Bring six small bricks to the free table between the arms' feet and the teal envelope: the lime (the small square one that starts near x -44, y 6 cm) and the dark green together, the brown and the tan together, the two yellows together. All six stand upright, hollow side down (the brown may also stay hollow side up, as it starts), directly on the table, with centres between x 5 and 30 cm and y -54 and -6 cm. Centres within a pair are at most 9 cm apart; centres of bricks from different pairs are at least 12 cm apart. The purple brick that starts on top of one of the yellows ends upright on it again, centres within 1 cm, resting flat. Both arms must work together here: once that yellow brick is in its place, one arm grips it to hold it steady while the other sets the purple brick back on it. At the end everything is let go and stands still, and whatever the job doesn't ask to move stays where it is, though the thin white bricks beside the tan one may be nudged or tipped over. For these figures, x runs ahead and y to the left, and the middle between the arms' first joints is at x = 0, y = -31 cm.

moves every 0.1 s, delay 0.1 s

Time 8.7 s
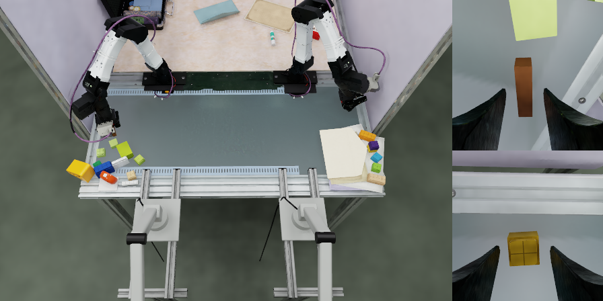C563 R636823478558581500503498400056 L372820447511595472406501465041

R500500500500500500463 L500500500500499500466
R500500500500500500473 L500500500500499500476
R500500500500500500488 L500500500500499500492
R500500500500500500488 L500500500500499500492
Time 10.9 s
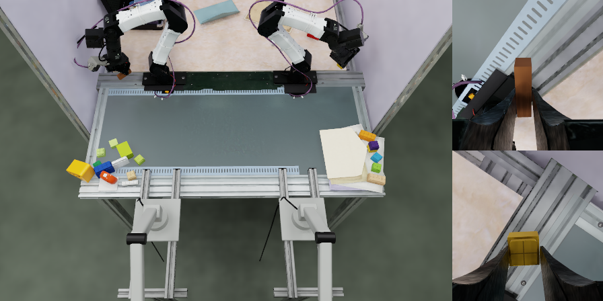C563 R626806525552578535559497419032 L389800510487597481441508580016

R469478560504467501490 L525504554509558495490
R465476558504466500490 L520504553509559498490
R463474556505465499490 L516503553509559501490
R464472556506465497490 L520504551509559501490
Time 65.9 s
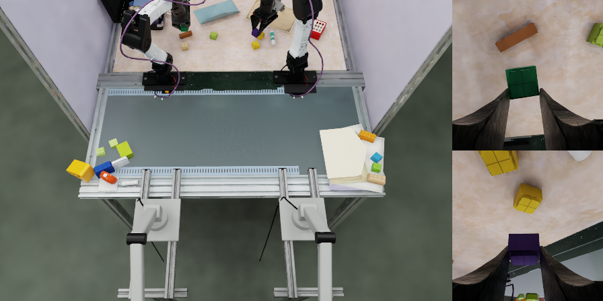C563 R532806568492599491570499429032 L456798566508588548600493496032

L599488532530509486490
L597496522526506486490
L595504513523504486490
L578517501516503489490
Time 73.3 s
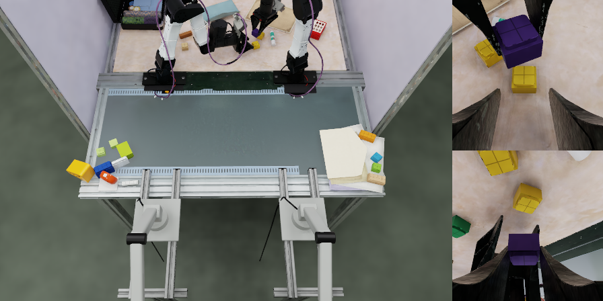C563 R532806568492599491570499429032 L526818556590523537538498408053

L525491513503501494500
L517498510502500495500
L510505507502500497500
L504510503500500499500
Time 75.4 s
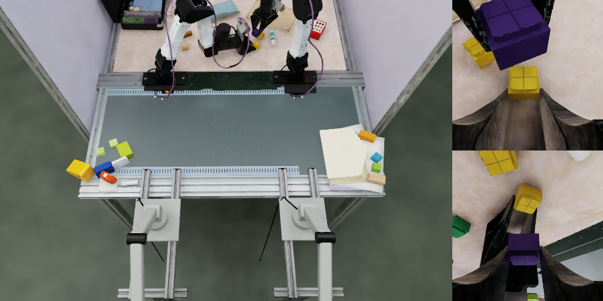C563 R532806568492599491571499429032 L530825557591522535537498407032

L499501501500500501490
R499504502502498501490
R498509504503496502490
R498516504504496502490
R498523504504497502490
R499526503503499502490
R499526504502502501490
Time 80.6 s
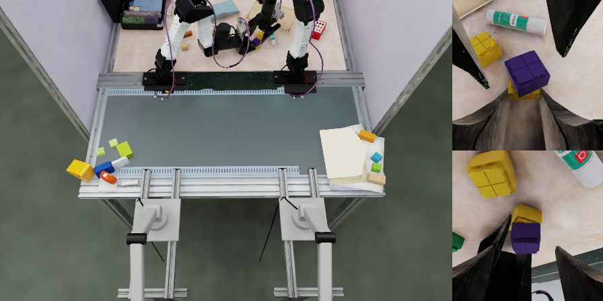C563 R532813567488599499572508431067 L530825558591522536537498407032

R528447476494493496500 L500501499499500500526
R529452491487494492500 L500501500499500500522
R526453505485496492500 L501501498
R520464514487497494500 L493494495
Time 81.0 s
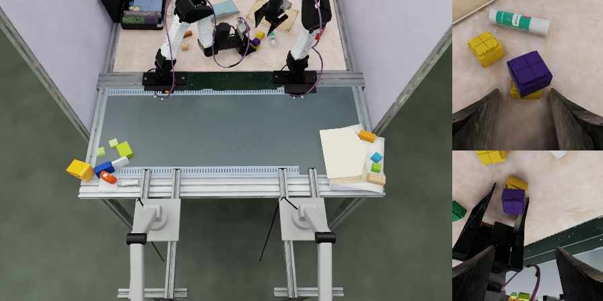C563 R538797565488599500572509432067 L530825558590522537538499408056

R516473517491498495500 L486488492
R510488509494499497500 L484492481498504505500
R505498504497499499500 L486496472497507509500
R502502499 L504481461498512509500
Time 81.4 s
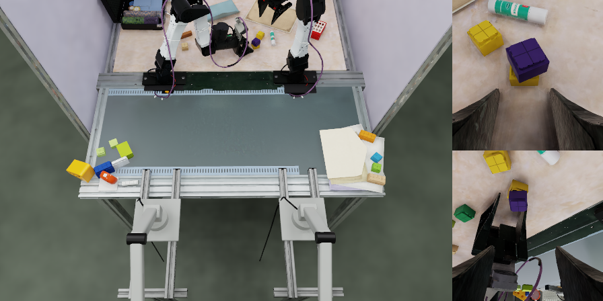C563 R542790572491599493571501430067 L525824556589528536538498407056

R501502498 L517467452498516508500
R501502498 L505468468497509511500
R501502498 L490471495496500514500
R501502498 L475470518497492513500
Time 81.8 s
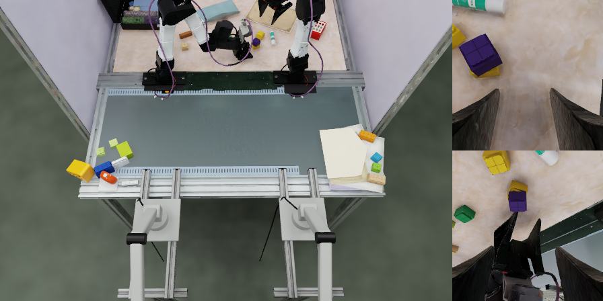C563 R542790572491599492571501429067 L525819544587542524527499404056

R501502498 L467469530497487512500
R501502498 L475460530500488504500
R501502498 L487451528503490497500
R500501498 L499466516503496494500
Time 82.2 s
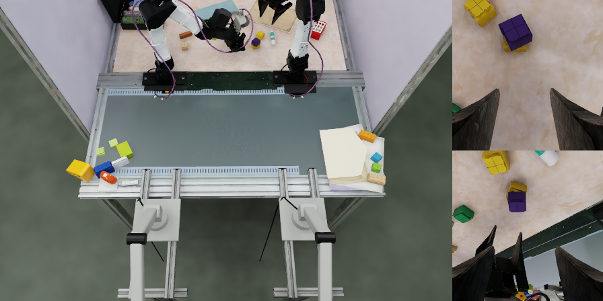C563 R542790572492599492572500430067 L515812550577555531537500407056

R500501498 L506484506502501493500
L510490502502502493500
L512489502502502492500
L511489503502502492500
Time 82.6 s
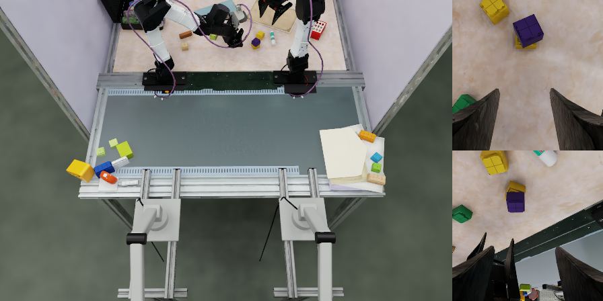C563 R543791572492599491572500431067 L513809551576556532539500408056

L511488503502501492500
L511488503503501492500
L511488504503501492500
L511488504503501492500
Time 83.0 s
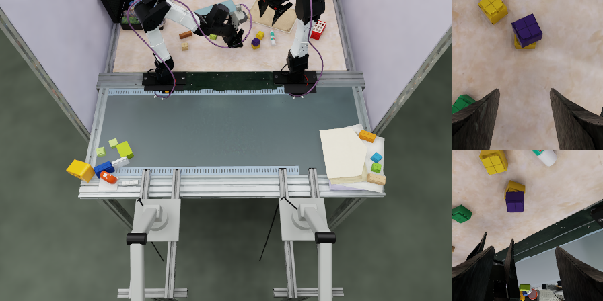C563 R543791572492599491572500431067 L513809551576556531539499408056

L510488504503501493500
L508488504503500494500
L506490503502500495500
L504493503502500496500
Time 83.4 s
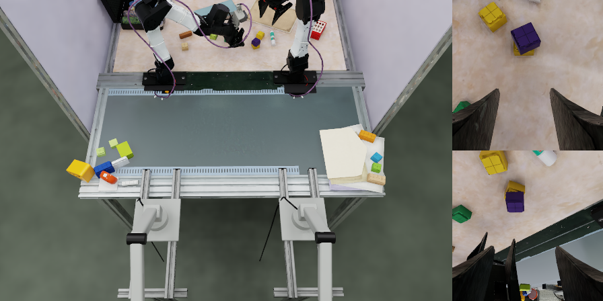C563 R543791571492599491572500431067 L514808552579553531538499407056

L502496501
hold
hold
hold
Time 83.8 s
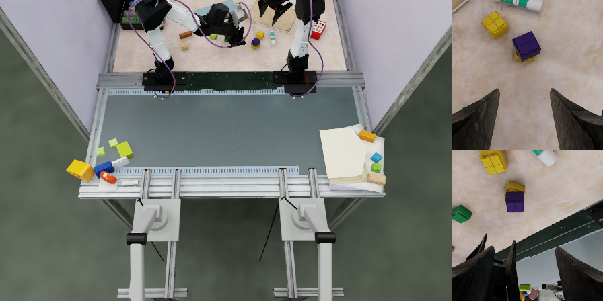C563 R543791571492599491572500431067 L515806552581550532538499407056

hold
hold
hold
hold
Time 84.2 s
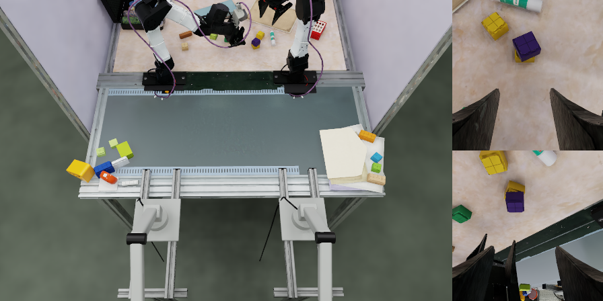C563 R543791571492599491572500431067 L516806552581550532538499407056

hold
hold
hold
hold
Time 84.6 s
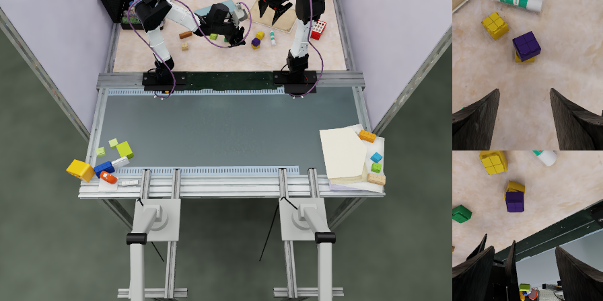C563 R543791571492599491572500431067 L515806552581550532538499407056

hold
hold
hold
hold
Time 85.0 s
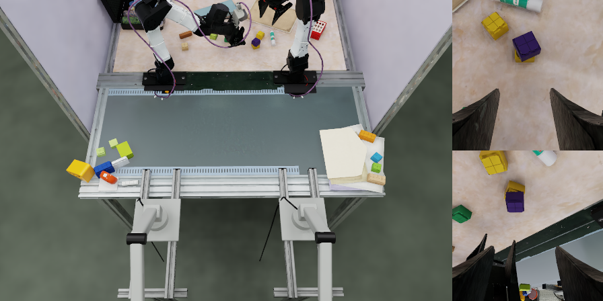C563 R543791571492599491572500431067 L515806552581550532538499407056

done
